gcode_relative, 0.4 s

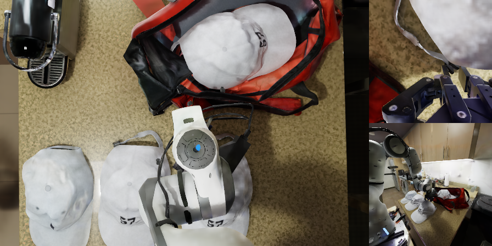R 485 -10 27, 0 0 -100, -82 57 0, 21. Camera 510 9 1155, 3 0 -100, -2 -100 0

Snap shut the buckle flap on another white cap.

G91 G1 X-1.4 Y-0.2 Z-0.2 A0.2 B-0.4 C5.1 S20.3
